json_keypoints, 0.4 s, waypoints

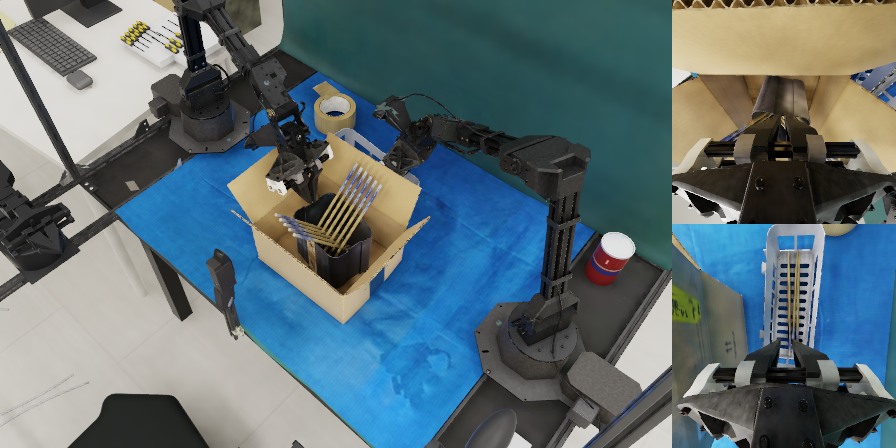R 142 -9 99, -7 44 -90, 99 -3 -10, 15. L -65 50 143, -4 -33 -94, 100 2 -5, 0. Camera -617 -523 1074, 46 41 -79, 67 -74 0
{"right": {"points": [151.2, -61.1, 206.4, 125.0, -8.2, 100.4, 159.7, -9.4, 97.0]}, "left": {"points": [-60.0, 89.1, 256.2, -55.3, 49.9, 142.5, -75.2, 49.6, 143.5]}}

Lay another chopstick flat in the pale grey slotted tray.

{"right": {"points": [135.7, -70.0, 304.6, 117.4, -34.7, 189.9, 150.7, -21.9, 194.2]}, "left": {"points": [-59.2, 88.4, 252.2, -54.4, 51.8, 137.6, -74.4, 51.4, 138.6]}}
